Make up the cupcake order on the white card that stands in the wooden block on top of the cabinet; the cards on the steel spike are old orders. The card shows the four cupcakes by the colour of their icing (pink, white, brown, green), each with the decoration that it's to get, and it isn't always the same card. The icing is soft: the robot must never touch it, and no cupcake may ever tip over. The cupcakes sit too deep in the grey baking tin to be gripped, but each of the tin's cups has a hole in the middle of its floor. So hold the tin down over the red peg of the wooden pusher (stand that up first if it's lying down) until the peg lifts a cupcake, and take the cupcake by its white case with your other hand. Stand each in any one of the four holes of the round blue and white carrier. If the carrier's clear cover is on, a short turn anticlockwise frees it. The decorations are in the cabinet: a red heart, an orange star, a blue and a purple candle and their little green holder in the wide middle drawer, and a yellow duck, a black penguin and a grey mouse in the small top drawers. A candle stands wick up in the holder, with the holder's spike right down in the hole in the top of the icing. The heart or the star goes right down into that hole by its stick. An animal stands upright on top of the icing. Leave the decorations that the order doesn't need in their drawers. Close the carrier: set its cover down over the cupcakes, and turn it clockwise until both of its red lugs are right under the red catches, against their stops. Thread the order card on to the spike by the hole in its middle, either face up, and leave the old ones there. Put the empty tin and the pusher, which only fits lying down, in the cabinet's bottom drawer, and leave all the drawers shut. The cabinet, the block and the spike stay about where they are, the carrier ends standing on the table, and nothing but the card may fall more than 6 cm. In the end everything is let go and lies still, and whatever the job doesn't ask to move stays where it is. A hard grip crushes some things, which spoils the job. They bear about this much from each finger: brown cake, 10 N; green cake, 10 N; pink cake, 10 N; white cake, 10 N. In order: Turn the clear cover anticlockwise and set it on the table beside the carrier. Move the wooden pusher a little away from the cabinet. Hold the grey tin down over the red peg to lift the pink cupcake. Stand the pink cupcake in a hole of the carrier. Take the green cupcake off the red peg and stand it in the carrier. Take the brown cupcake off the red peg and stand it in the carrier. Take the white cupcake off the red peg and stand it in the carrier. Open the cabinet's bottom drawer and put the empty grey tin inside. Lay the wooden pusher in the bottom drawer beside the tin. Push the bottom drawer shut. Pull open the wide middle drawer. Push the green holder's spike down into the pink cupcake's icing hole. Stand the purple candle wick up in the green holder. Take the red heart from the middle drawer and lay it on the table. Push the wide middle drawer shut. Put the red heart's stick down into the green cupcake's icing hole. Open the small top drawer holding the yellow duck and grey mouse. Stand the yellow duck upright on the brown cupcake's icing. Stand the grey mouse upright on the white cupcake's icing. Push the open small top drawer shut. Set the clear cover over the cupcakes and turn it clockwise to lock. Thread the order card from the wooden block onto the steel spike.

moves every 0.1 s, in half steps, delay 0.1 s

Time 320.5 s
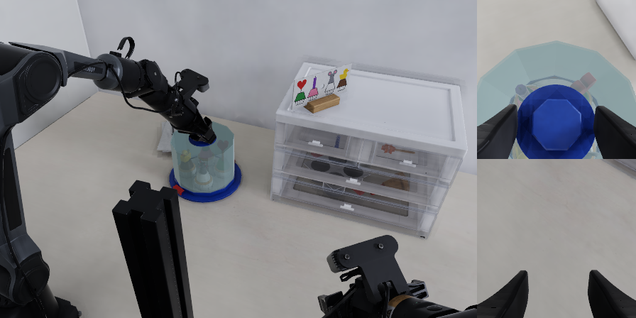C539 R536629331475570566593500536045 L481631436543581541568502426056

L532402472517502489500
L566400471529504482500
L590406467537504478500
L609412470542502470494
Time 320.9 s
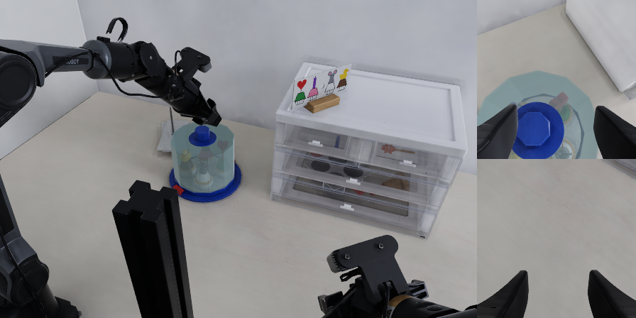C539 R536629331475570566593500536045 L487615432548573548566505425056

L617416474544500465494
L620418472544500454493
L612422471540502449500
L580444478526504459500
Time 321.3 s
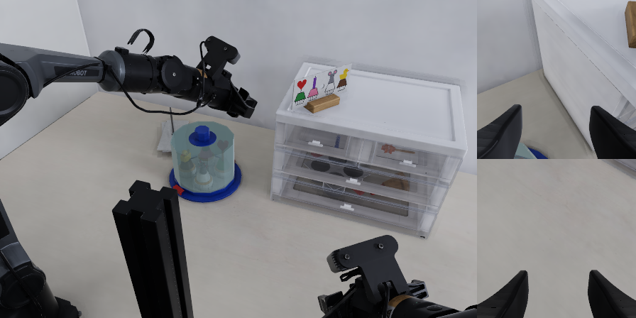C539 R536629331475570566593500536045 L506602427561549562567509427048

L574452470520510459500
L579456457517516458500
L570464454515516463500
L555472460512514471500
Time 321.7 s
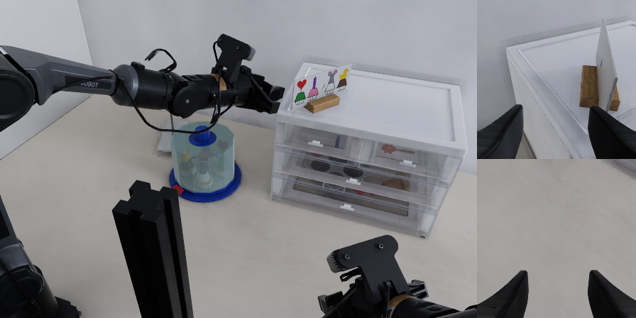C539 R536629331475570566593500536045 L519593422572526564565503424047

L529486477507508484500
L517494489503504492500
L508502494
L507504495
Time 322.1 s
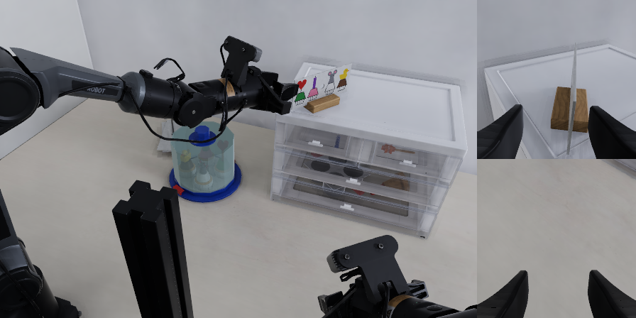C539 R536629331475570566593500536045 L523590419577518561562500422047

L505502496
L505502496
L503502497
L504504498
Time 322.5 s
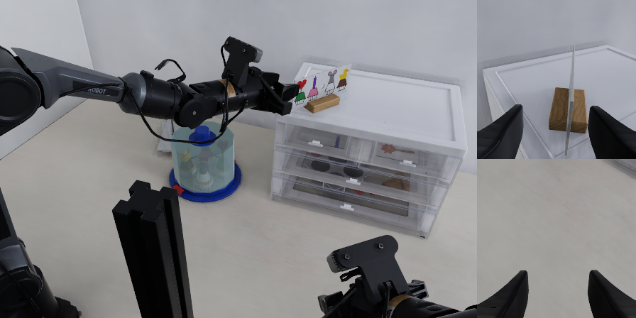C539 R536629331475570566593500536045 L524590418577517561562500422047

hold
hold
hold
hold
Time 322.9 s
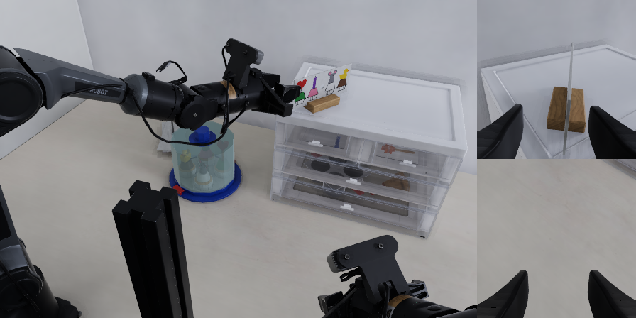C539 R536629331475570566593500536045 L524591418577517561562500421047

L491500489509510490500
L483500479515520479500
L481500475516524476500
L481494480514522477500
L488492487509512485500
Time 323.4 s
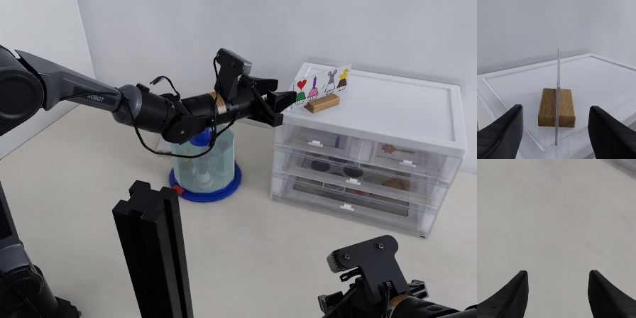C539 R536629331475570566593500536045 L522592415584505554554500416047

L494494496505506491500
L496496502
L497500503
L496502506
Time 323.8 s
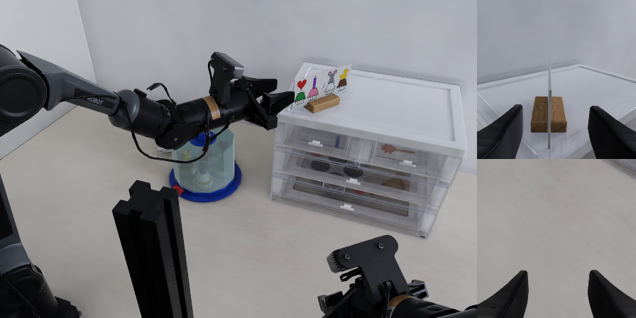C539 R536629331475570566593500536045 L522590413587499550550500413047

L496502506
L496502506
hold
hold
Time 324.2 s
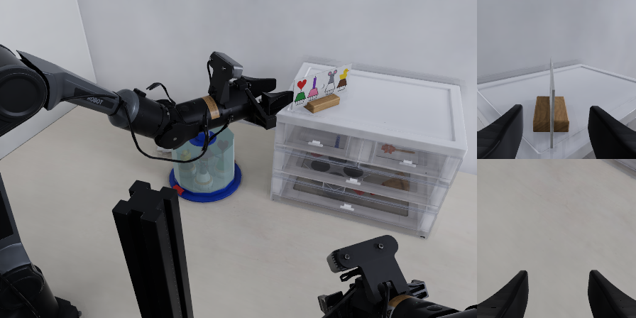C539 R536629331475570566593500536045 L521590414586499550550500414047

hold
hold
L513500510500498500486
L524498516500498500486
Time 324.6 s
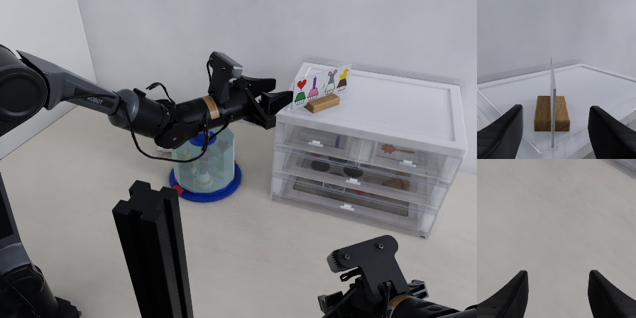C539 R536629331475570566593500536045 L521591414586499550550500414044

L525496518500498500492
L525490518500498500489
L523492514500498500490
L522494512500498500495
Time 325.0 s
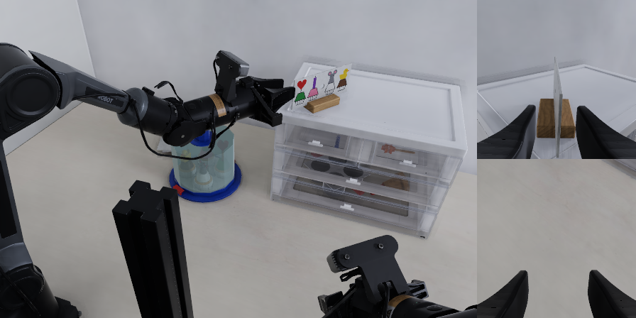C539 R536629331475570566593500536045 L524591417586499551551500414027

L520496511
L517496510
L516494508501498502495
L519492509501498502495
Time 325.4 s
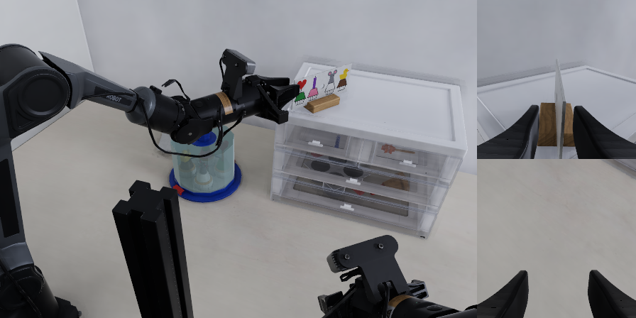C539 R536629331475570566593500536045 L527591419586499551551499414023

L516492507
L510494504
L507496501
L506496500
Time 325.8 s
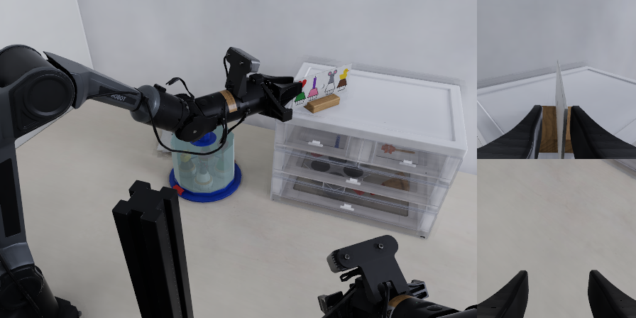C539 R536629331475570566593500536045 L528591420586499552552499414020

L506494500
L504492500
L504494500
hold
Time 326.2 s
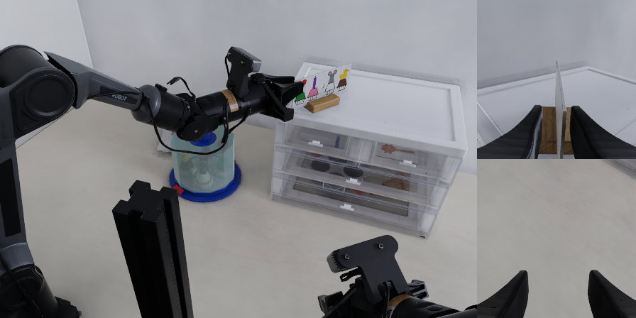C539 R536629331475570566593500536045 L529591420585499552552500415020

hold
hold
hold
L500500500500500500480
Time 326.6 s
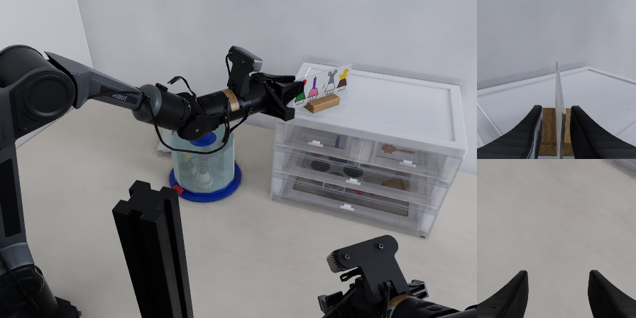C539 R536629331475570566593500536045 L529591420585500552552500415020

L500500500500500500480
L500500500500500500493
hold
hold
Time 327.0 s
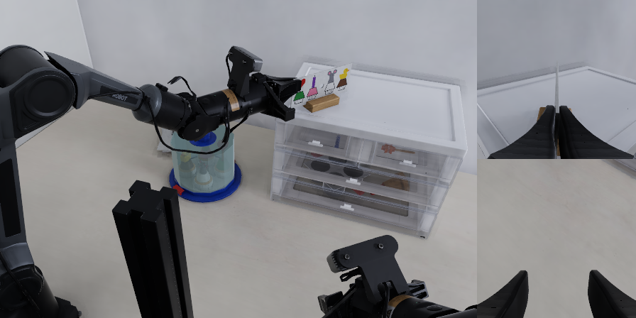C539 R536629331475570566593500536045 L529591420585500552552500415002

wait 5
L496484502499500498498
L493466505497498497498
L475454517488492487498
L456444529480486478498
L427446549467476462498
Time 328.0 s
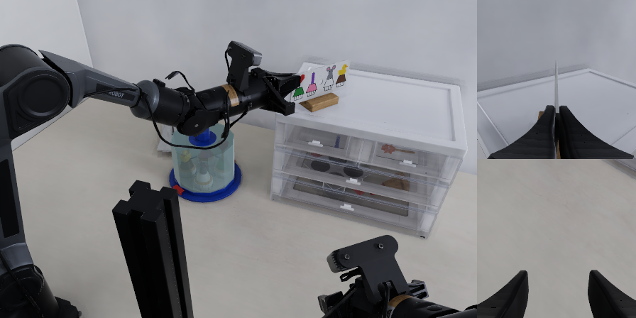C539 R536629331475570566593500536045 L528587421584500554554496416002

L408454566455470454498
L394474574448466448498
L390490573446466447498
L387518568449466450498
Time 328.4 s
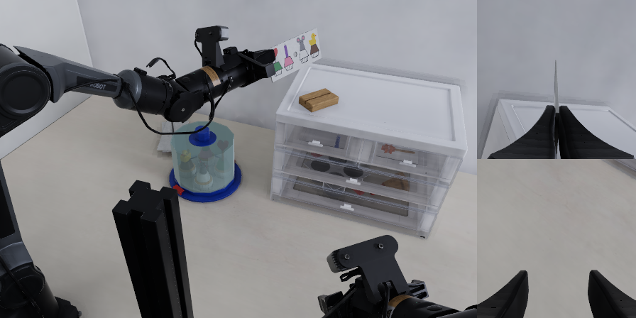C539 R536629331475570566593500536045 L514580432573494568562463431002

L387538562452468451498
L387560557455470454498
L388572553457470453498
L389578552459470454498
